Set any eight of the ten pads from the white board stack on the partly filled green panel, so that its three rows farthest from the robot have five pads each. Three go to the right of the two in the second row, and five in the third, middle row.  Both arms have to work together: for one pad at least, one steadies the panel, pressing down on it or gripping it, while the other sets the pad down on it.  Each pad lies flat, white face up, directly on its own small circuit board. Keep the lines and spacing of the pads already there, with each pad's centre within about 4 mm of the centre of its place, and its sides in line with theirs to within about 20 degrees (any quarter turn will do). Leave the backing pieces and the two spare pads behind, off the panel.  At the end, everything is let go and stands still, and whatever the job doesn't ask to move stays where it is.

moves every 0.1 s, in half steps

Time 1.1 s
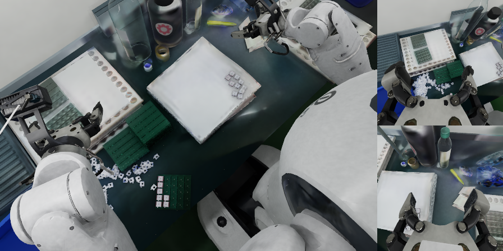C572 R542660393437559551563501577120e636656313 L432627299464555575590500543120e489634197

R498502499501492496460 L504506495501510506460
R500502497500484490460 L509512489500518513460
R500506500501476483460 L517534473500528518460
R498506499502472481460 L526548462501534521460e557496440
R497508497503466477460 L536568444498540524460e573496436
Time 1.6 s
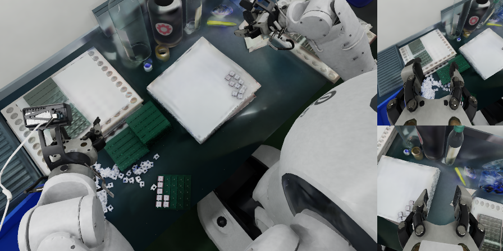C572 R541661391436567538546494589055e638654322 L436633295475549584597516519054e497634189

R495512493505462475460 L542580433497544529460
R494514492503456474472 L544586430499548530460
R492518488503454471486e512458595 L544584430500552531468e537440420
R490520490504452470500e512448603 L544582430502554533484e502394396
R491526485505450465500 L560594420497568542500e478366394
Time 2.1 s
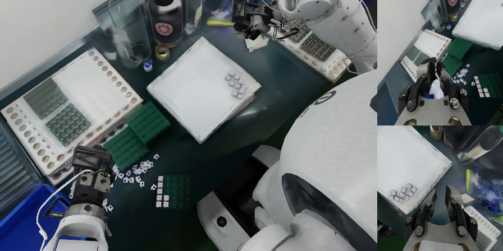C572 R539666386444582513503486599020e639645342 L443647283493544590590542487000e508629177

R490526484505450465500 L579612407496582546500e464352406
R487522481504450470500e469448578 L597628394494594552500e450350423
R489520486504452470500e469442578 L615642382491602552500e446362443
R495520493505452468500 L628650372488608552500e445384463
R491516492503454471500 L624638377487600544500e450412482
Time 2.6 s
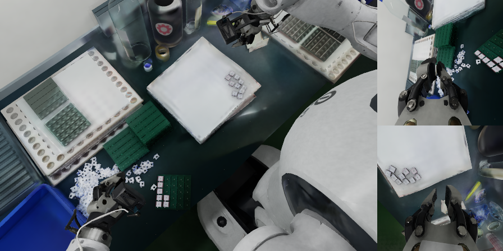C572 R535672380467594494455489589020e630633360 L455666269521546586552570450000e502609166

R495512496504458473500e463416570 L597614394486580533500e460444495
R499510502506464474500e463420558 L543562442490540518500
R499506504506468477500 L515524479499524514500
R499504504504474483500 L508512491499514507500
R497502500503480487500 L503504497
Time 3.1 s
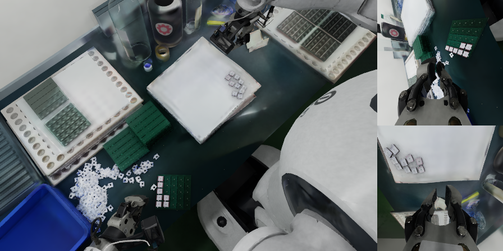C572 R534675379488599490430499571020e621618371 L465678258539555574522572434000e496602166

R500500503501490493500
hold
hold
hold
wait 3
R501504496499498502500 L511504499
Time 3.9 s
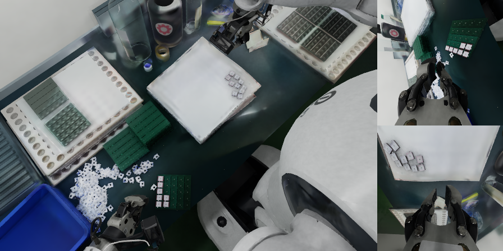C572 R534675379490599489428500569020e620616372 L465678258539555574522572434000e496602166

R503506490497496503500 L523510498
R508510478495494503500 L551526495
R510512469493492505500e522482508 L573538493
R513520459493490505500e528480507 L600552489
R520522457496490505500 L611562487
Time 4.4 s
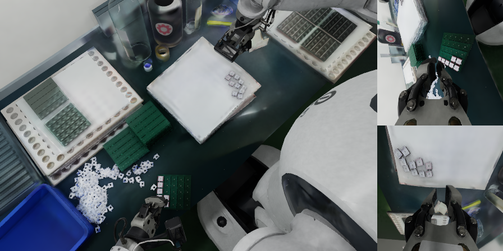C572 R536678372486598484423500564020e624614373 L481687257539556574521572434000e504604163

R517522454493490505500 L597566489
R516520459492490506500 L577566491
R510512475495494506500e516484505 L542552496
R507506485495496503500e511476509 L520538498e496514507
R506502499 L502518501e492504504
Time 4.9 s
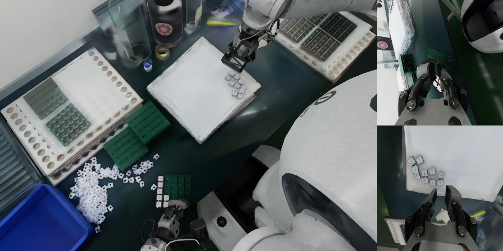C572 R538682364483596477419500559020e628613373 L494699255540555574522572434000e508608163

L503506500
hold
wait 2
R498506496 L500508500
R495512488502498501500 L500514500
R494518485 L500518500
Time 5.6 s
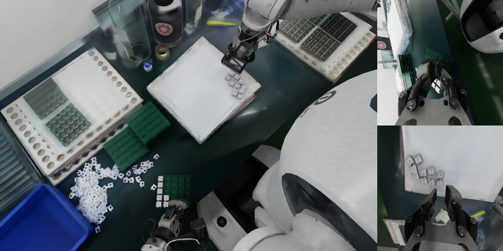C572 R538683364483596478419499559020e628614372 L494701255540555573522572434000e508609164

R495520483e490496502 L500516500
R498522490e492494504 L500514500
R500522500 L500512500
R498520499 L502508501
R499518494 L500506500
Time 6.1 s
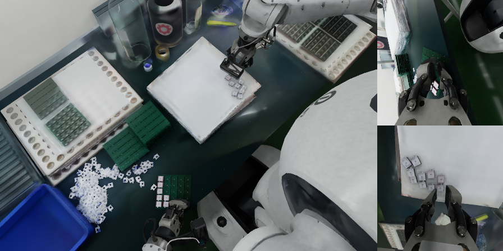C572 R537688363483596478419499558020e627614372 L494704255539555574522572434000e508611165

R499510494e492494504
R498504496e493490505
hold
hold
hold
hold
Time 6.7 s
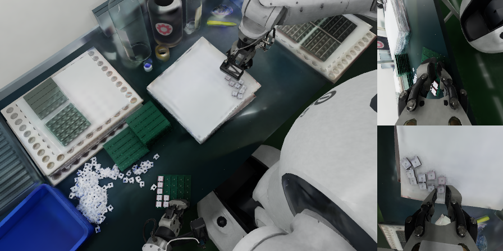C572 R538689362483596478419499558019e627613373 L494704255539555574522572434000e508611165

R498500499500500500489
R498500499500500500489 L500502500
R495486493500500500494 L500504500
R493470486500500500494e491474511
R467466445502496501494e468478510
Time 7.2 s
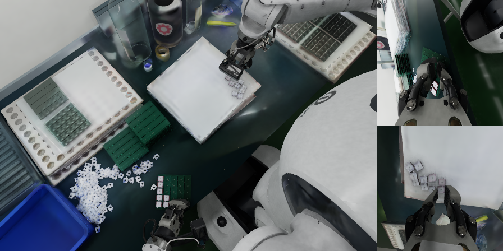C572 R536686360483596478419499559015e624611373 L494704255540555574522572435000e508611165

R447472413502494501504 L500504500
R431484379501484506500 L502504501
R426494372502480510490 L502504501
R425500364504474511490 L500504500
R428502364503472513504 L500504500
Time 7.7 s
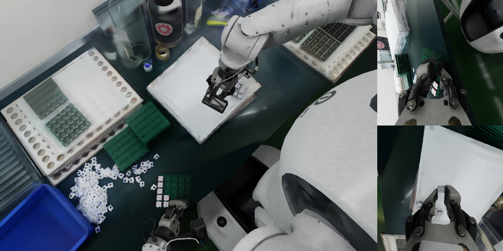C572 R518683331479595478412491546015e606614370 L494704255540555574522572435000e508611165

R428500364503470513500 L500504500
R428502366504468514500 L500504500
R426502367503468515500e409532441 L500504500
R427502368503468515500e411528432 L500504500
R426504367504470514500 L500504500
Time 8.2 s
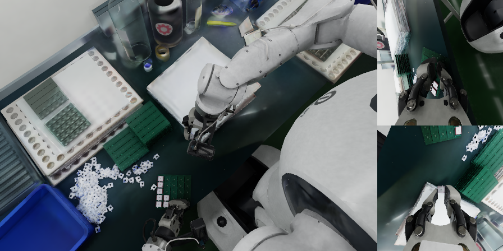C572 R498683298473593476405477520015e583621357 L494704255540555574522572435000e508611165

R426506367504472514500 L500504500
R430518368502476510500 L500504500
R430528371502480507500 L500504500
R441550389502486504500 L500504500
R451566405500492503500 L500504500
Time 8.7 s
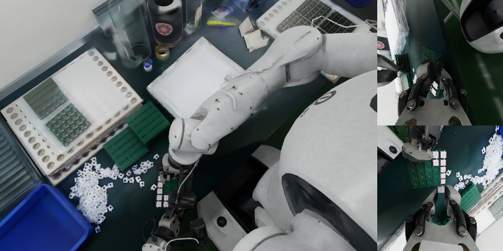C572 R480690267469591473405469503015e564622333 L494704255540555574522572435000e508611165

R475564448 L500504500
R493550476 L500504500
R498528499 L500504500
R503510497 L500504500
L500504500
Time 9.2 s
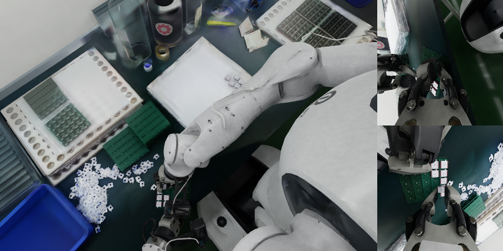C572 R478698263470591473405469502015e562624324 L494704255540555574522572435000e508611165

L500504500
L500504500
L500504500
L500504500
L500504500
R506504489494500495500
R512508482488498490500 L500502500
R510510485488498490500
R504512493491500492500
R503514497495502496500 L500502500
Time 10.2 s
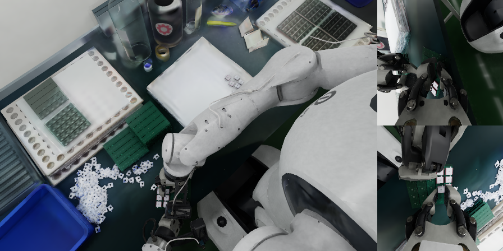C572 R480700259476591465403475503015e561624323 L494704255540555574522572435000e508611165

R500514500
R502514501e496492499 L500500500
R500512503e494490501
R498508506
R498502506
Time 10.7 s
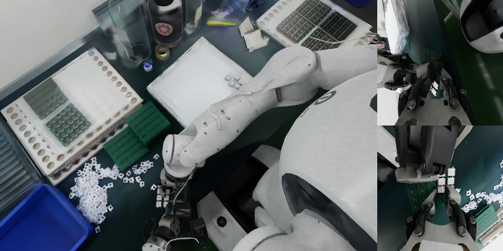C572 R481703259476591465403476504015e561624322 L494704255540555574522572435000e508611165

hold
hold
hold
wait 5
R500500500500500500514
R500500500500500500505
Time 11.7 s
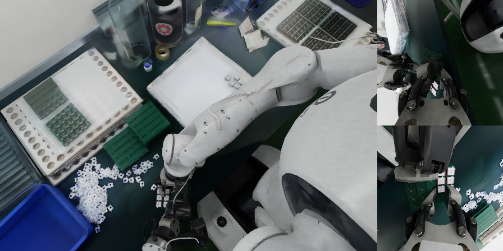C572 R480703259476591465403476504020e561623323 L494704255540555574522572435000e508611165

R500484500
R500468500
R511434522
R523412547498504499500
R540422587500512497500
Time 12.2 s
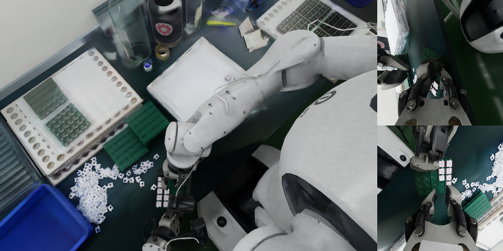C572 R485690266477591466403477506020e564621334 L494704255540555574522572435000e508611165

R555440610502518494500
R564464627503524490500e566482609
R565474626500526490500e572480598
R567488633505530488500
R567494633505534488500
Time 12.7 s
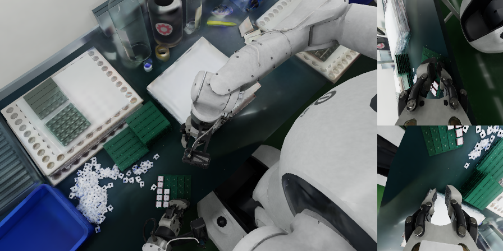C572 R501683298479594474405487529020e582618358 L494704255540555574522572435000e508611165

R567496627503534487500
R568498628504532485500
R567496630503532487500e588490544
R567496630502530488500e590488538
R568500628502526488500
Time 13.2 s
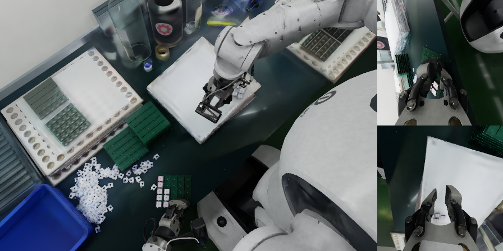C572 R519683331485597481416497554020e603614370 L494704255540555574522572435000e508611165

R570500629503522490500
R562500623502516494500
R557502614501510498500
R539506579500506500500
R525510552
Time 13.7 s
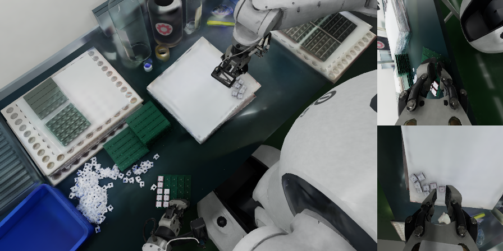C572 R533684356487598483421500561020e620610374 L494704255540555574522572435000e508611165

R509508520
R504504508
hold
hold
R498512499500502500500
R498524499
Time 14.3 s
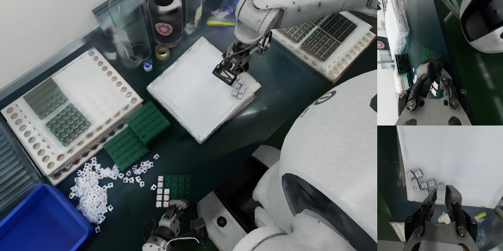C572 R534686358486598484422499562020e621610374 L494704255540555574522572435000e508611165

R500524497
R500520497
R500512497
R501506498
R500504497
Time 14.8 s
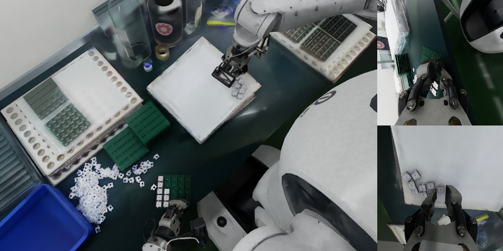C572 R534689358487598484422500563020e621611374 L494704255540555574522572434000e508611165

R500502497
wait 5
R501502498500502500489
R500500500500502500489
R498486496500500500493
R495472491500500500494
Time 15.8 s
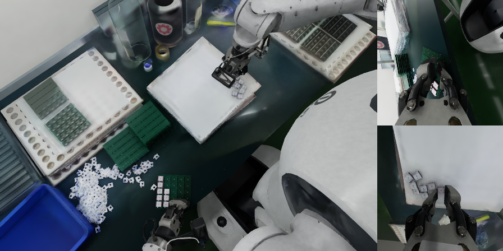C572 R534688357487598483422501563015e619611374 L494704255539555574522572434000e508611165

R473466454502498501494
R451468421502496504494
R433480386501486508490
R431492379504480508490
R430498371502474510504
